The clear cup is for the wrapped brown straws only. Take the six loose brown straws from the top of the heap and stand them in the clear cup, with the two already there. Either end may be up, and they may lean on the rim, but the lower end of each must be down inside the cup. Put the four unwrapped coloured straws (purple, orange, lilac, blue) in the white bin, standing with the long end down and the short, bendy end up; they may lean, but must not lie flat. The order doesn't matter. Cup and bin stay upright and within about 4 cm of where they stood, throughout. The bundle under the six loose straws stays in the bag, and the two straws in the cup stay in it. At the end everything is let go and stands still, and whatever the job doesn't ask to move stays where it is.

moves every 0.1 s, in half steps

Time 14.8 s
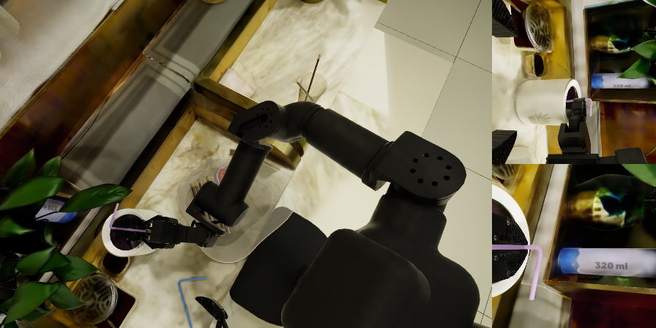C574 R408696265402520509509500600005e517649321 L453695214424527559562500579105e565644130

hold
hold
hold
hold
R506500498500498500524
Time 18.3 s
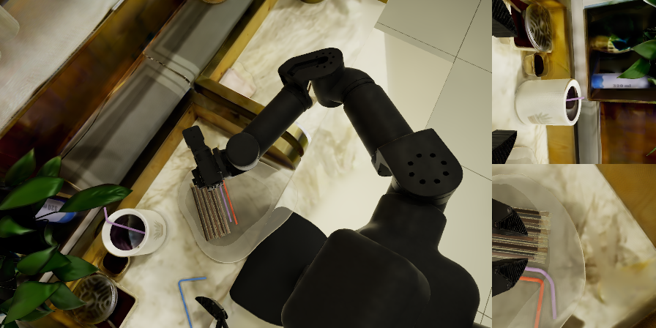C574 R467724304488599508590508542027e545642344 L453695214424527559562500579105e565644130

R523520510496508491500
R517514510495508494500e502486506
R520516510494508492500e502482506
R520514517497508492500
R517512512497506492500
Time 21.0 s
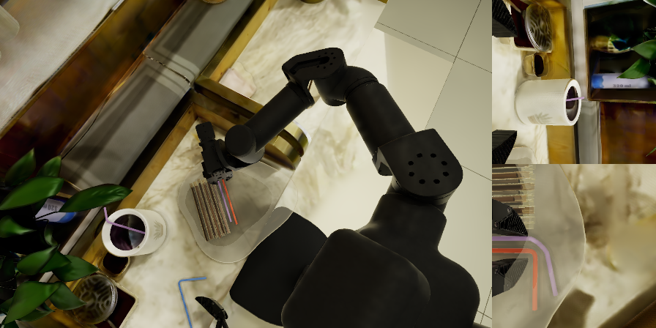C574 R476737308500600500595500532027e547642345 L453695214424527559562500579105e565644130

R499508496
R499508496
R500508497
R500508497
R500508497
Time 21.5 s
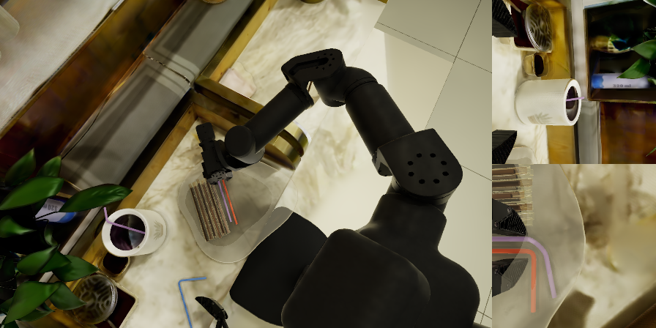C574 R475738308500600500595500531027e547643344 L453695214424527559562500579105e565644130

R502508496
R502510496
R500500500
hold
R500500500
hold
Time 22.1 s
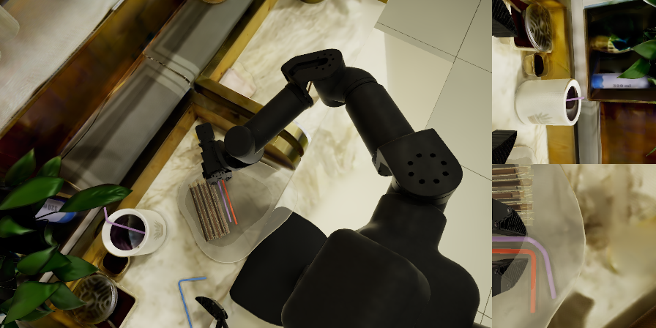C574 R475738308500600500595500532027e547643344 L453695214424527559562500579105e565644130

R503498498500502500489
R504498495500502500489
R504500495500500500488
R503504498500500500493
R502504499500500500490
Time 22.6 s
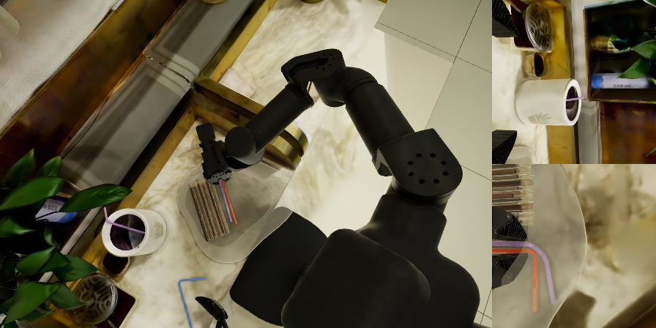C574 R475737308500600500595500531015e547643344 L453695214424527559562500579105e565644130

R503504498500500500493
R502502499500500500495
hold
hold
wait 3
R502486499
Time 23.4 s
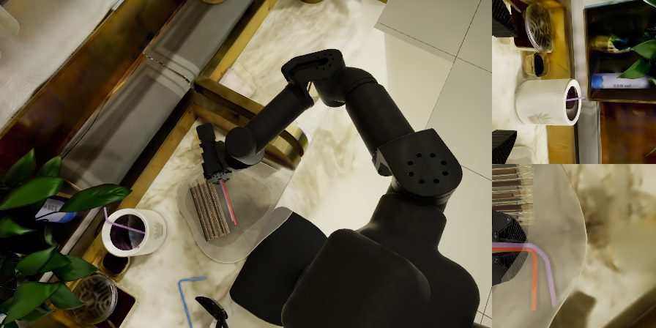C574 R476737308500600500595500531010e547643344 L453695214424527559562500579105e565644130

R502470499
R498438501
R494414502
R490438503
R491474502
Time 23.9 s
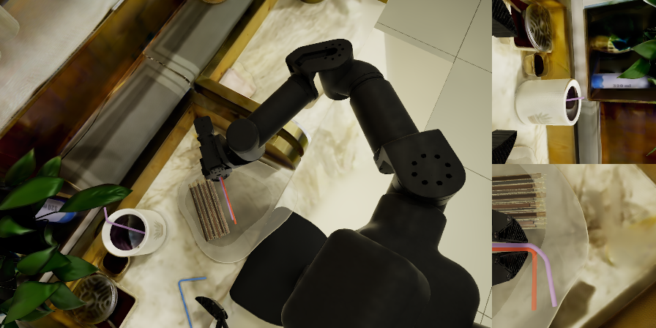C574 R476725308500600500595500531010e549638346 L453695214424527559562500579105e565644130

R497496500
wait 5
R475472494504494509495
R452448489507490520495
R429426478510484530495
R422418479511484534508
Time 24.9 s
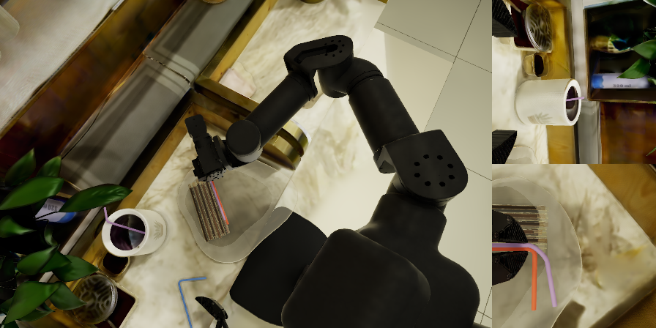C574 R466715306485599505592511538009e546635347 L453695214424527559562500579105e565644130

R418414474511482534500
R419414475512482533500
R418414474512482533500
R420414473512484533500
R420416473513484530500
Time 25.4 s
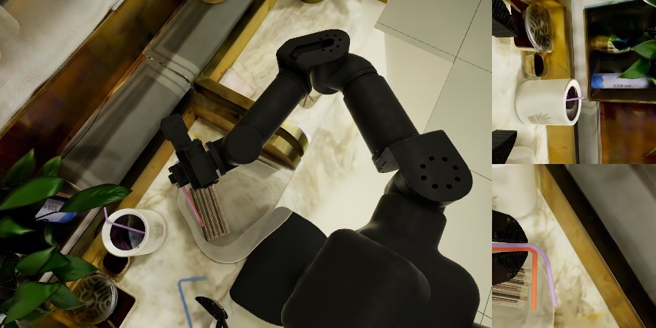C574 R446694300457590512579531553010e540630345 L453695214424527559562500579105e565644130

R418416471513484530500
R414416472514484532500
R417420472516484531500
R417424469517484532500
R416426468518484531500
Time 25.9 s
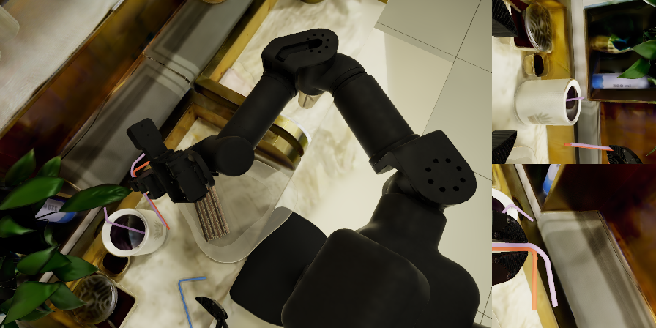C574 R424673293432572515560543567010e531625341 L453695214424527559562500579105e565644130

R419438465519484528500
R420444463522484529500
R432468459523484528500
R441484454524484525500e462520466
R460518453526486521500e468534467
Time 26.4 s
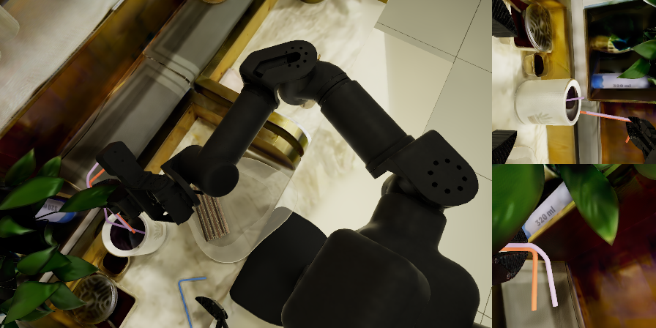C574 R408662284415551516540542581010e522624335 L453695214424527559562500579105e565644130

R473542450527486520500
R493568453525486514500
R505578459524488509500
R509570468520490507500
R512570469519490508500e497554480
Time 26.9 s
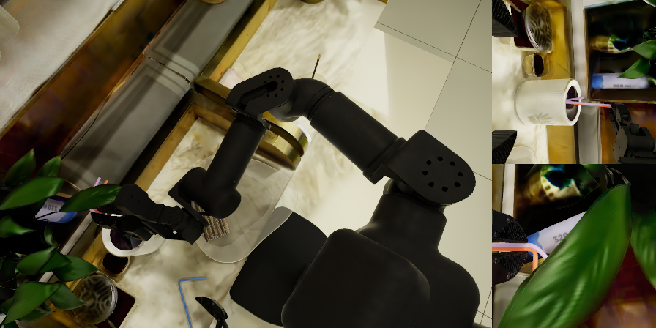C574 R405673273407534515525528593010e516632328 L453695214424527559562500579105e565644130

R512572473520492510500e502562479
R517582472518492507500
R513558480512494503500
R509546486510494503500
R508536484511494504500
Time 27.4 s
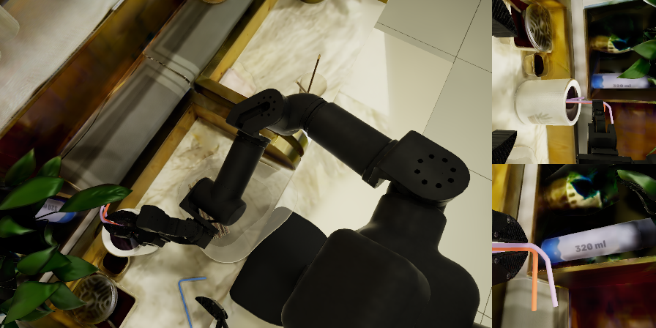C574 R407686268404524513517516597010e517643323 L453695214424527559562500579105e565644130

R511542484510496503500
R508534487508496504500e512538489
R507530490507496502500e514538492
R506528495503498500500
R503520498504500502500
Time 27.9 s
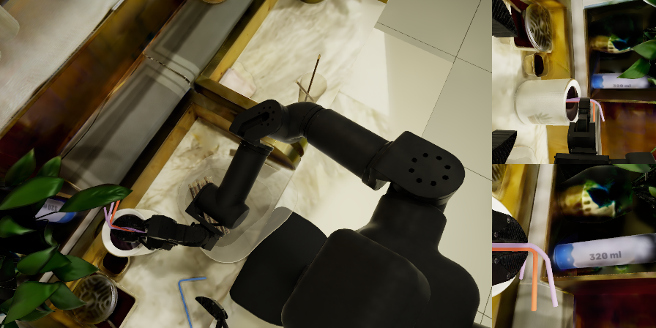C574 R408692265403520512514511598010e518650321 L453695214424527559562500579105e565644130

R505518496504500502500
R506520491504498502500
R505520494506496501500
R504514495
R502508496e512516499
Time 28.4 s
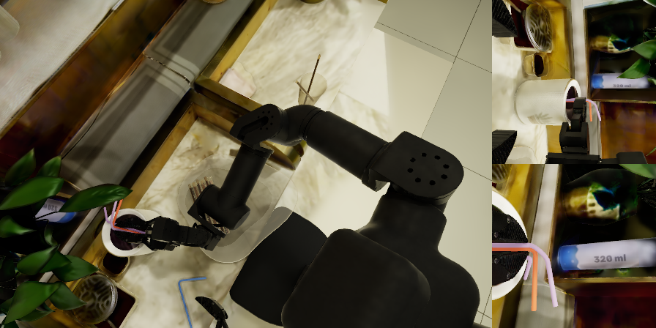C574 R409695264402519511512508599010e518651320 L453695214424527559562500579105e565644130

R502504496e510516500
R502506503
R501504502
R503504500
hold
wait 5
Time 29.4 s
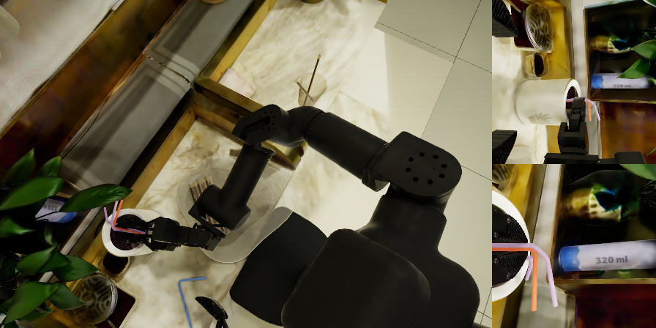C574 R409696264402519511512507599010e519653320 L453695214424527559562500579105e565644130

R506498498500500500540 L514506509492504506460
R512498499500500500540 L529512516484506512460
R518482511494506492540 L539518526478508514460e469488466
R522468523487512482540 L540520530475510516460e458492457
R524450529482516479540 L539520536474514515460
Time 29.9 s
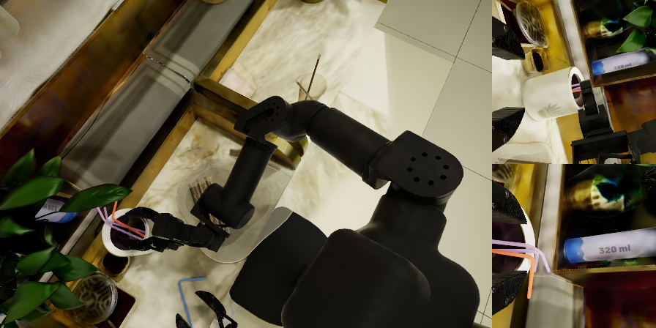C574 R414693267405529515519512597064e521650324 L459698218424528559565522573053e560643125

R528448531479516476533e518472537 L532522533472512513463
R532460533478516474519e522480533 L520518533473512510476
R535466536478518474508 L514514535472512509489e477522492
R536484535481518474500 L502512533470512507500e474532495
R535488534479518476500 L498510534472512506500
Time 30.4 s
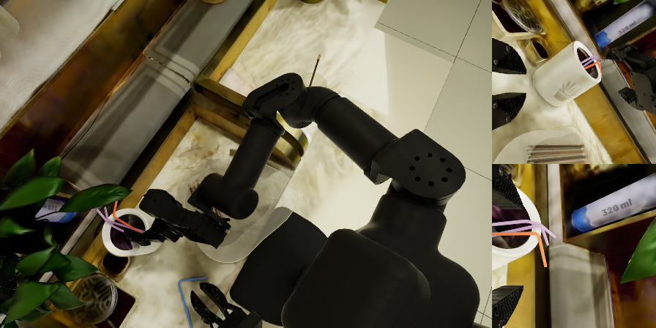C574 R423688275419555521538522590090e525645331 L463704225428538558569546556023e556648125

R539506536478518474500 L492512529471512502500
R540514537481520474500 L489516526470512497500
R540526537481520474500 L487514520472512493500
R542536533478520474500 L488516517474510489500
R544546535481520474500 L486520508476508485500e466568535
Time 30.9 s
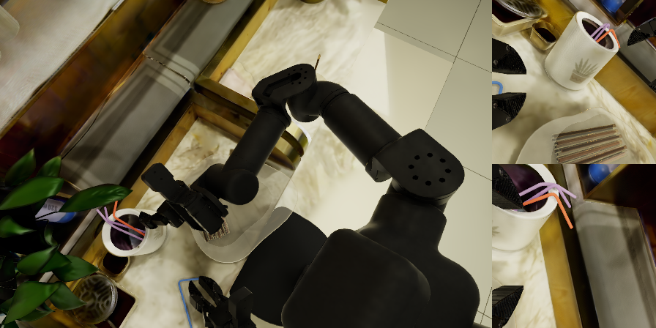C574 R433694283436574521556526579090e530644335 L461710228436556552576554536023e549661128

R544550532481520474500 L485522504481506482500e460568540
R528534521487514482500 L487512502489502488500
R526536521488514484500 L483514500492502486500
R533548520484518479500e508494507 L485528494489502476500
R528542521490516483500e503488508 L478516494492500486500e461540532
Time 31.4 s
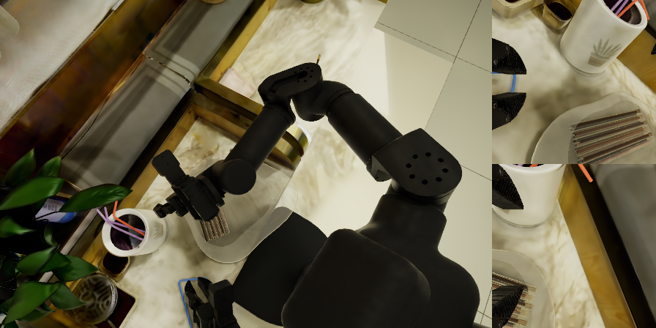C574 R443707288456588517572524565090e534646337 L458717227450574545587542526023e537675137

R526538521492514483500 L475516496494498485500e461538534
R533550518486518478500 L477530490492496473500
R525540516490514483500 L472516493496496485500
R527540512488514481500e498496501 L470514493496494485500
R534550509486518475500e494496499 L473530488495494474500e450530540
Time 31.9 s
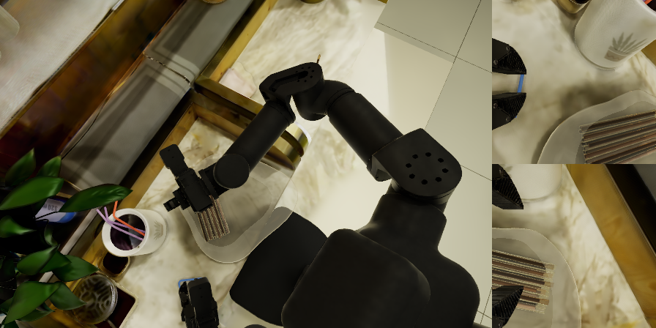C574 R450716290471595512582518555090e534646337 L456723226463584541592527526023e527683143

R522536513492514483500 L467516492496496485500e473524538
R520536507494514485500 L470516490498494487500
R526542501490516483500 L477520490498494481500
R527544502490516483500e490496497 L470518490498492481500
R514522502494508489500e488482501 L478508494498496491500e488512527
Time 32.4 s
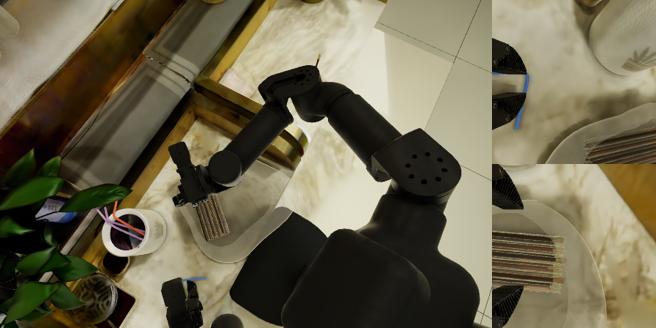C574 R458727292489599506591508542090e534647336 L449728223477590538595512530023e517687150

R509514506498504491500 L482506496500496493500e500510527
R508516504497506492500 L491512494499496488500
R511522502494508492500 L485510494500496490500
R512520499494506492500e492490499 L485508496500496493500
R507514500495506494500e490486500 L489506496498496494500
